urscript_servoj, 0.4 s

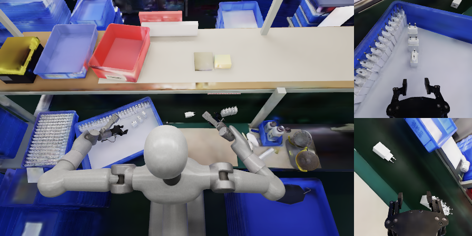R joints -4 63 -17 -119 17 38 9, 467 -268 128, 77 18 -61, 58 -59 55, 56. L joints -17 91 52 -98 -65 5 -27, 400 367 94, 54 -47 -70, -64 -76 1, 41. Camera -155 -43 1313, 46 2 -89, 0 -100 -2
servoj([-0.0630, 1.0952, -0.2975, -2.0830, 0.2906, 0.6605, 0.1574]) # right
rq_move(54) # right
servoj([-0.3019, 1.5900, 0.8991, -1.7088, -1.1261, 0.0833, -0.4709]) # left
rq_move(105) # left

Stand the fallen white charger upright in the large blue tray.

servoj([0.3165, 1.1679, -0.6957, -1.9870, -0.2903, 0.3930, 0.5207]) # right
servoj([-0.2877, 1.9462, 1.0280, -1.8552, -1.3385, -0.0985, -0.4854]) # left
rq_move(103) # left
